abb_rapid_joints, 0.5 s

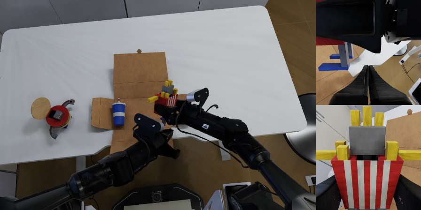R joints 21 70 -34 -74 -33 102, 281 -54 189, 55 77 -33, 47 -61 -64, 60. L joints -68 77 -57 29 26 -61, 196 -60 174, 48 -59 -65, -55 -78 30, 0. Camera 31 -22 854, 36 -2 -93, -7 -100 -1
T_ROB_R: MoveAbsJ [21.1,70.4,-34.4,-73.7,-33.2,102.3], vmax, fine, tool0;
T_ROB_R: g_MoveTo 60.1;
T_ROB_L: MoveAbsJ [-67.7,77.2,-56.8,29.0,25.5,-61.4], vmax, fine, tool0;
T_ROB_L: g_MoveTo 0.0;

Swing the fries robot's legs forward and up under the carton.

T_ROB_R: MoveAbsJ [20.7,70.8,-35.4,-72.6,-34.4,101.8], vmax, fine, tool0;
T_ROB_R: g_MoveTo 19.9;
